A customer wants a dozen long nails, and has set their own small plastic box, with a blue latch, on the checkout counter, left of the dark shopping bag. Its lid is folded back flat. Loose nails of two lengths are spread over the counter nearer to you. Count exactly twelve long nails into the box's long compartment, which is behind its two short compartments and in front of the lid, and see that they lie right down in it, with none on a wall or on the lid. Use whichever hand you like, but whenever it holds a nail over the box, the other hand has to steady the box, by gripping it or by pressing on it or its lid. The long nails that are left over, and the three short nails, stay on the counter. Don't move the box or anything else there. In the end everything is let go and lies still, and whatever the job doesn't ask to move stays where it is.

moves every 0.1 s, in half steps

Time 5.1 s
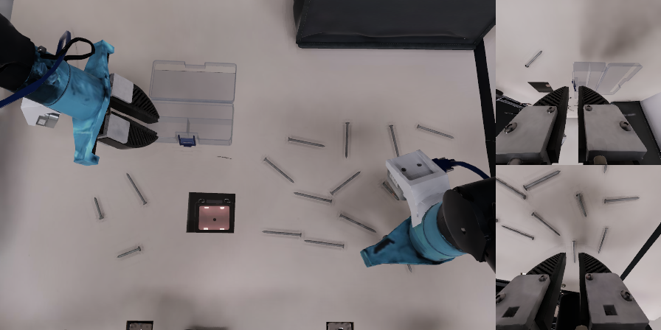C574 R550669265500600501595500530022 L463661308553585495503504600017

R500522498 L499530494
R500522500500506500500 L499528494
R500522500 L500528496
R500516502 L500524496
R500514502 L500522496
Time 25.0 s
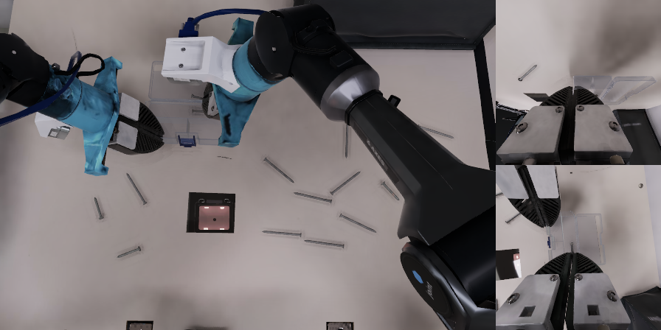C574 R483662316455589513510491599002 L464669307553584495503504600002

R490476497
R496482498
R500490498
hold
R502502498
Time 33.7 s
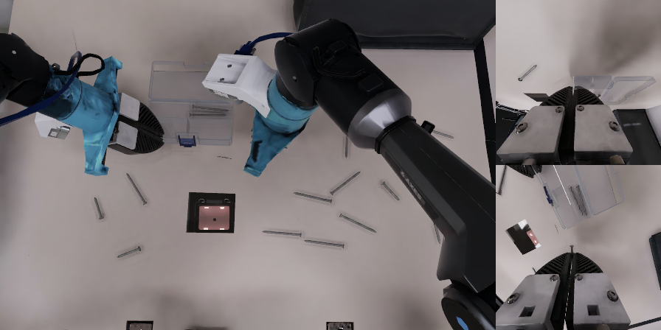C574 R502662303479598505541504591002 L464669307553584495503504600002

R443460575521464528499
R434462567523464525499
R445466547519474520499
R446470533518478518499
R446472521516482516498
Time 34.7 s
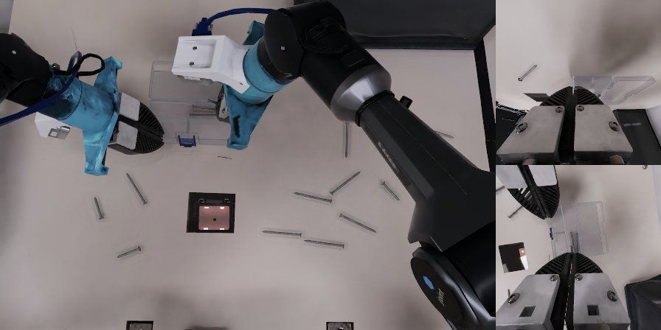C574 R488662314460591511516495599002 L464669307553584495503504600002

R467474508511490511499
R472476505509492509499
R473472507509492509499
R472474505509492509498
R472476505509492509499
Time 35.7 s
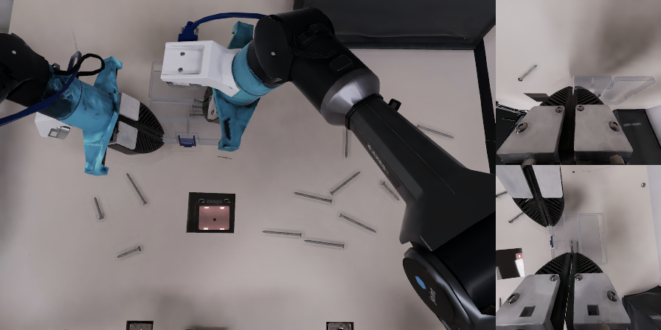C574 R483662314456589512510491599002 L464669307553584495503504600002

R488472503505498505499
R490474503505498505499
R492476503504498503499
R494480503
R496488502
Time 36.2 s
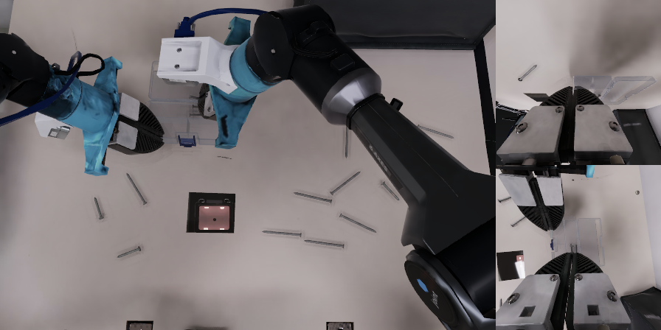C574 R482659315454588514510490599002 L464669307553584495503504600002

R500496500
hold
hold
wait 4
R502518500
R502536500
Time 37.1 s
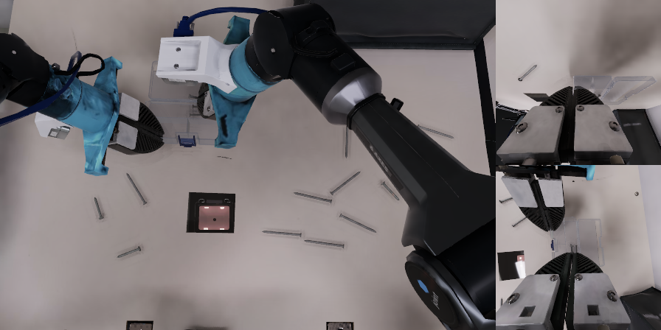C574 R482660315454588514509490599002 L464669307553584495503504600002

R502548500
R500556500
R500546502
R500536502
R500526500496502500514
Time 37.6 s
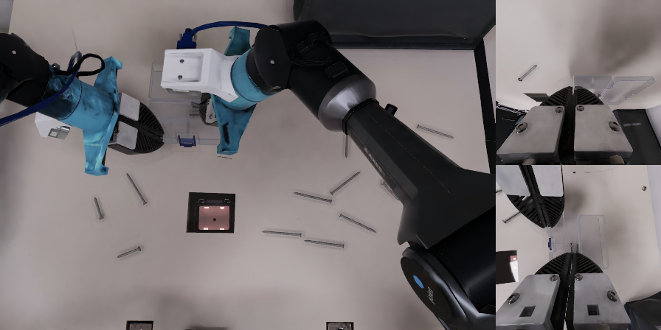C574 R482665315454588514509489599003 L464669307553584495503504600002

R502520500498502500508
R502518500
R502518500
R504518500
R504516500
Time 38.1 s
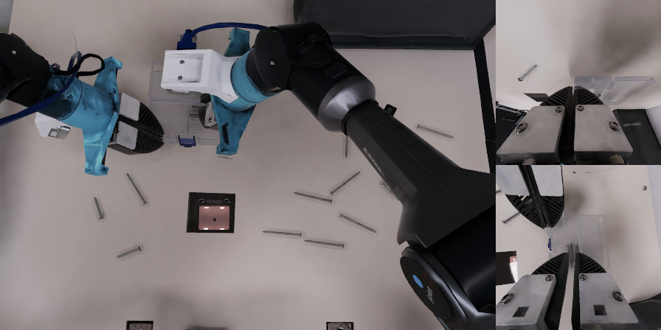C574 R482666315454587514509489599010 L464669307553584495503504600002

R502514500
R506500497498500498500
R507482493498500496500
R525484477495502491500
R542488463492504485500
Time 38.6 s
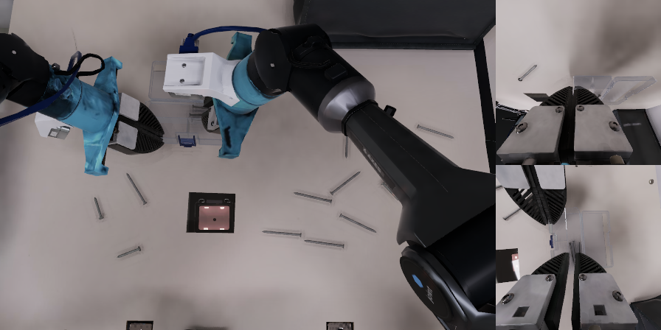C574 R483667313456589512510491599010 L464669307553584495503504600002

R557492455492508481500
R564500446489508477500
R568504443487508477500
R567506441489508475500
R567506441489508475511
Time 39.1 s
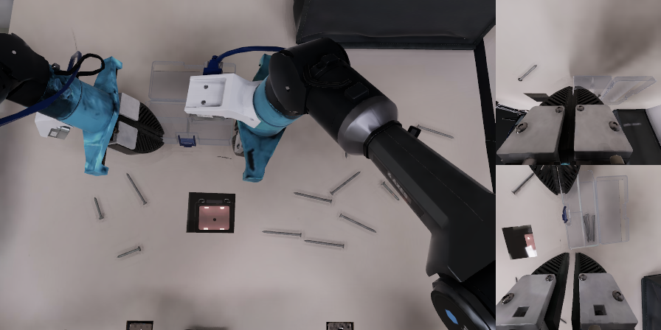C574 R496667303469595508514497599012 L464669307553584495503504600002

R567506441491508475511
R568506443491508475507
R568506443491508475500
R568504445491508477500
R562504450491508479500
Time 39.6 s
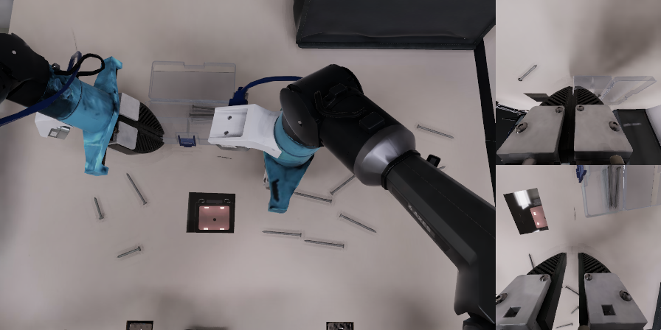C574 R508669292484599503519500598020 L464669307553584495503504600002

R550500462494506483500
R540500467496504484500
R535498472496504486500
R533498474496504486500
R526496481497504490500
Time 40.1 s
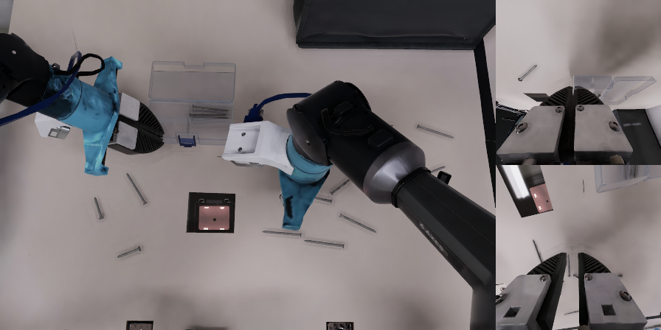C574 R514670287492600500522502598020 L464669307553584495503504600002

R524496483499502490500
R522496485499502492500
R522496483499502492500
R520496485497502492500
R520496485497502492500
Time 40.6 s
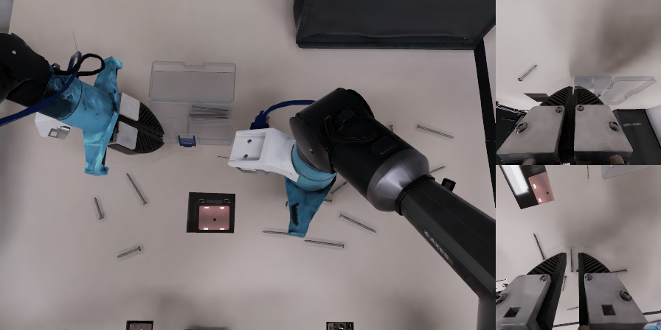C574 R516671284495600499523502597020 L464669307553584495503504600002

R520496485499502492500
R519496488499502492500
R515494492499500494500
R511494495
R509494495
R510494497
R510494497
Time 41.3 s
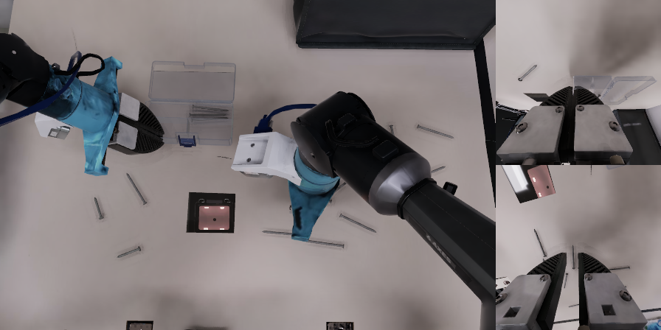C574 R518671283497600498523502597020 L464669307553584495503504600002

R508494497
R504496498
hold
hold
hold
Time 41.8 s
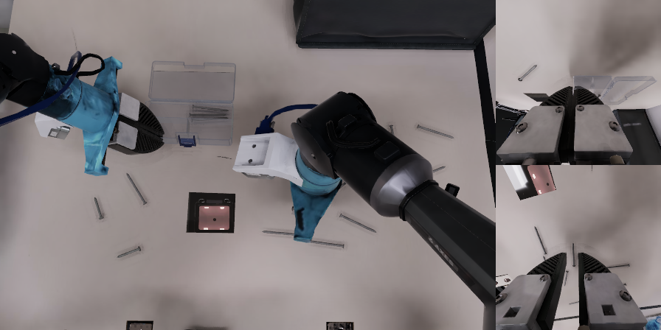C574 R519670283498600498523502597020 L464669307553584495503504600002

hold
R506514497
R509528495
R510536497
R504536503
R501526506
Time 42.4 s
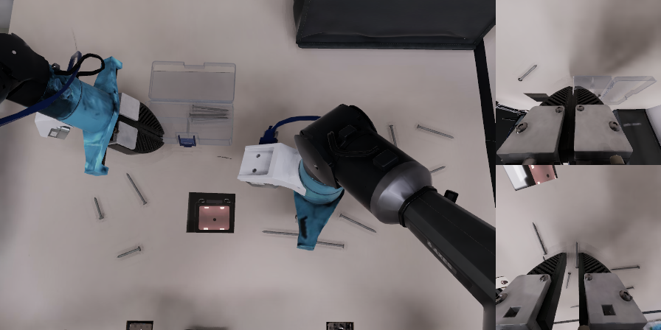C574 R520674281499600498523503597020 L464669307553584495503504600002

R501522508
R501516506502500500493
R501512506500500500493
R501510506500500500495
R501510506
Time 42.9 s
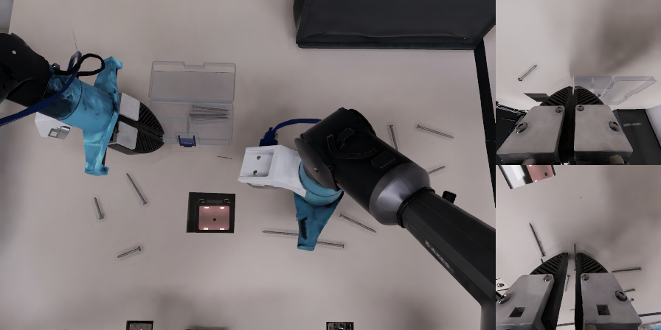C574 R520675281499600498523502597014 L464669307553584495503504600002

R501510506
R500506504
R500506504500500500487
R501506506500500500487
R500506504
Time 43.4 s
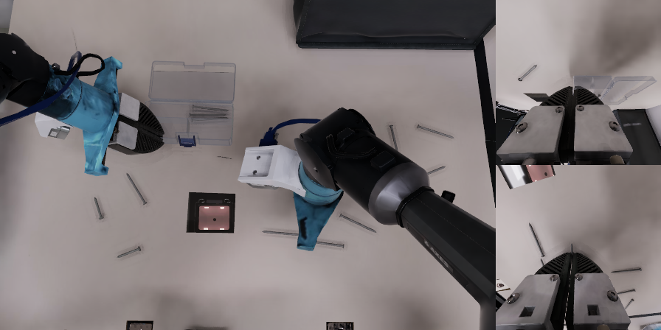C574 R520675281499600498523502597002 L464669307553584495503504600002

R500506504
R500506504
R500506504
R500492504
R500478504
R498458504503498506499
R495436505503496512499
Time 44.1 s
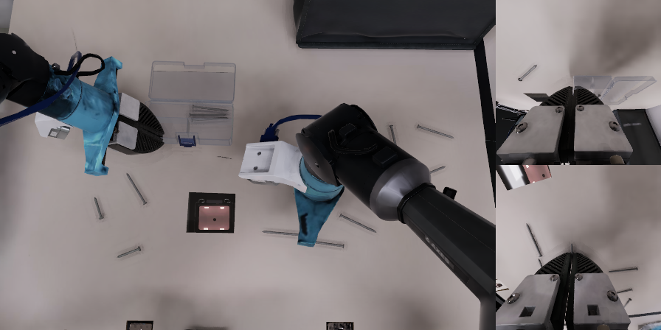C574 R521674282498600499523502597002 L464669307553584495503504600002

R481430523506494517499
R463430541509492521499
R450442554509492523499
R447450559507492521499
R447460559505492522499
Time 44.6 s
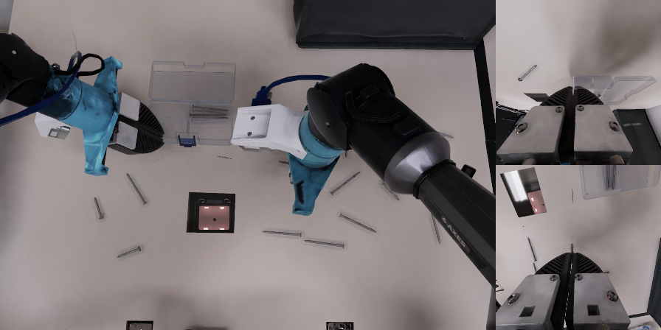C574 R514665293485599505518498598002 L464669307553584495503504600002

R447464559505492522499
R447464559507492521499
R445462559507492521499
R443462557507492521499
R440462556507492521499
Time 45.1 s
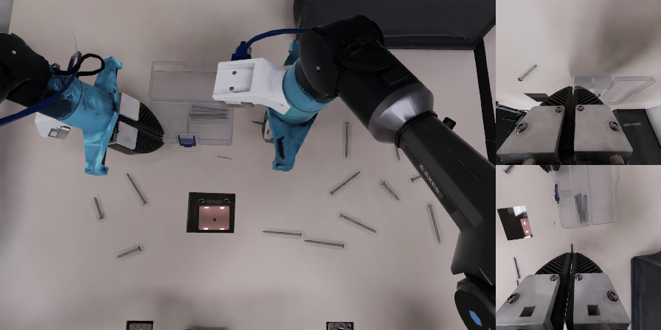C574 R504662308473596508514496599002 L464669307553584495503504600002

R431464545507492521499
R425468533507492521499
R441472515504494518499
R442474505506494515499
R441474497508494515499
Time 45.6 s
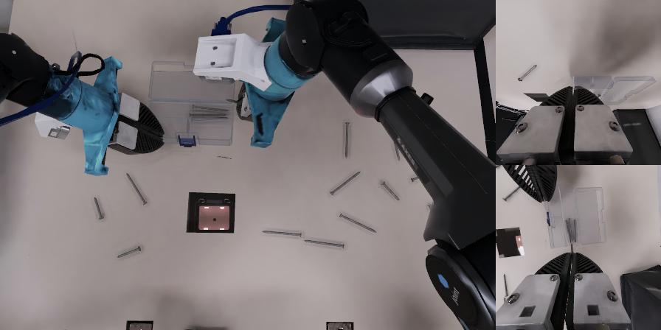C574 R495662314464593510512494599002 L464669307553584495503504600002

R439474495508494515499
R447474494506496513499
R455476493505496511499
R459476495505496509499
R461474495505496509499
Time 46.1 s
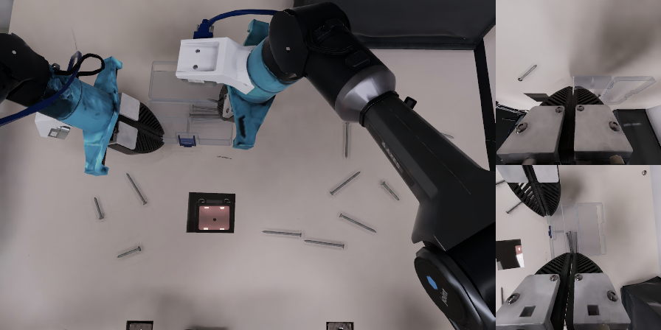C574 R488662315459590512511492599002 L464669307553584495503504600002

R461474495505496509499
R467474494505496509499
R467472494505496509499
R467472494505496509499
R467474492503496508499
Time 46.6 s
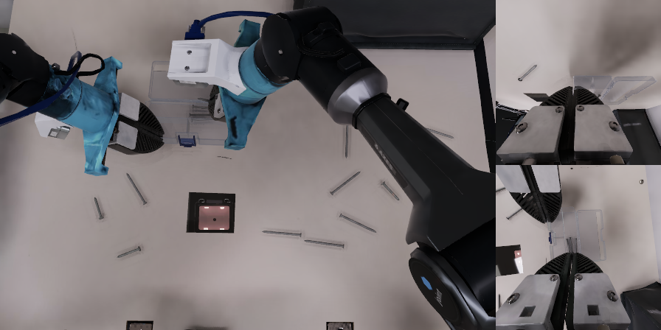C574 R485662315457589513511491599002 L464669307553584495503504600002

R471476491503496508499
R477474491503498506499
R481472492503498506499
R483474492503498506499
R483474492503498506499
R483474492
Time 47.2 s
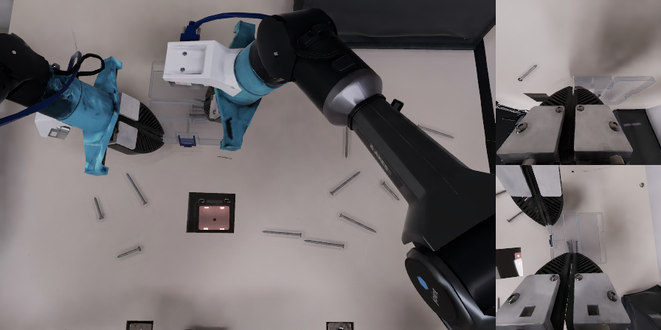C574 R483662315456589513510491599002 L464669307553584495503504600002

R485476494
R489478495
R496482498
R498490500
R500496500
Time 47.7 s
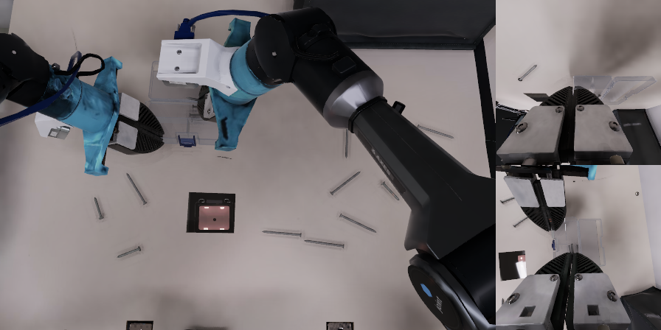C574 R482659314454588514510490599002 L464669307553584495503504600002

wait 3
R502518498
R502536498498498498499
R502548500
R502556500
R504552500
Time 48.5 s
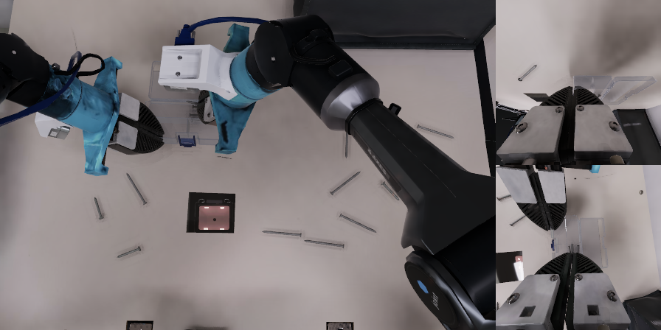C574 R481663314453587513509490599002 L464669307553584495503504600002

R504540500
R504526500500500498514
R504520502500500498508
R504518500
R504518500
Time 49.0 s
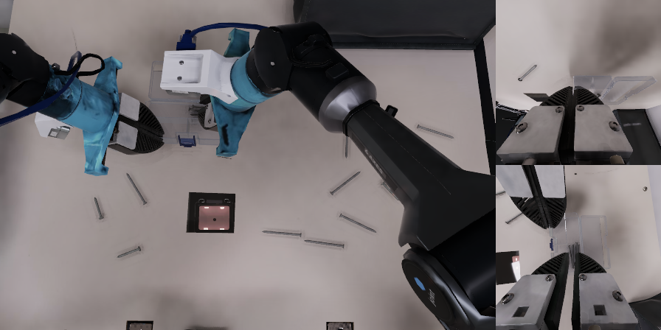C574 R481665314453587513509490599010 L464669307553584495503504600002

R504518500
R504516500
R502512500
R505498493498500498500
R508482487498500496500
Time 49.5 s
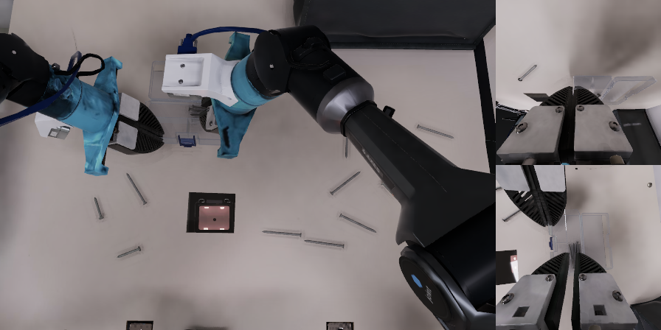C574 R482667314454588513509490599010 L464669307553584495503504600002

R520486465495500491500
R534490446494500485500
R542496430493500479500
R545502424491502477500
R547504422491502475500
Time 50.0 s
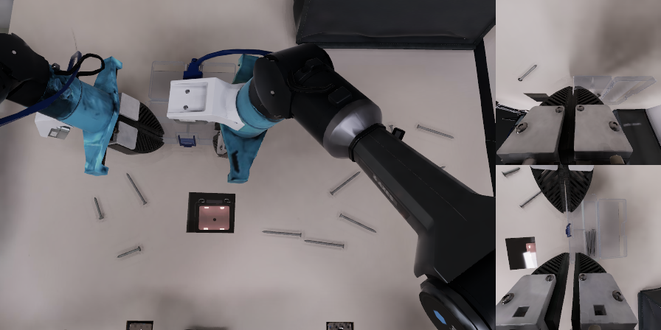C574 R488667303464593509508493599010 L464669307553584495503504600002

R549504424491502475500
R549504424493502477511
R549504424493502477511
R551504425493502477507
R551504425493502475500
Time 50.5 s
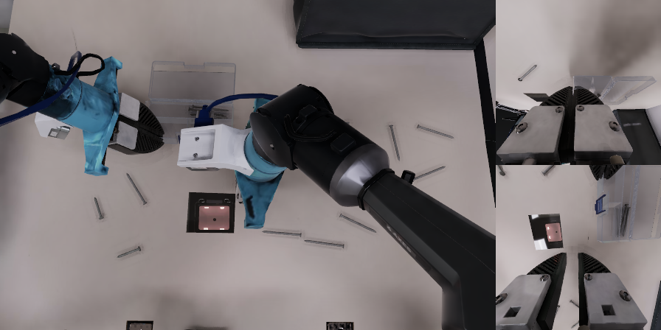C574 R497669287478598504507498600020 L464669307553584495503504600002

R550504427493504475500
R546504432493504477500
R538502449496502482500
R533500460496502484500
R530498466496502486500
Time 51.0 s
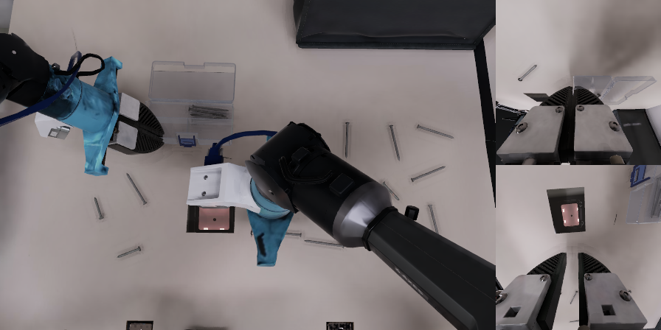C574 R503670276490599500508501600020 L464669307553584495503504600002

R526498469499502488500
R523496475499502490500
R520496479499502490500
R520496481499502492500
R520496481499502492500
